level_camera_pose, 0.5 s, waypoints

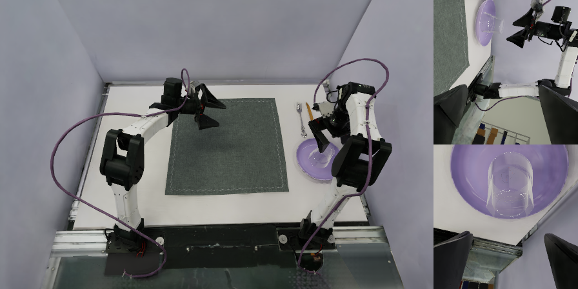R 443 807 484, -1 100 -1, 92 1 38, 92. L 13 743 565, 95 28 17, 25 -96 14, 91. Camera 953, 1 86 51, 100 -1 0
R611702371499600499592501538092 L503686391595528517525404514091

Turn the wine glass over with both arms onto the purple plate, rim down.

R610700369499600498592502538092 L503686391594529517526405514091
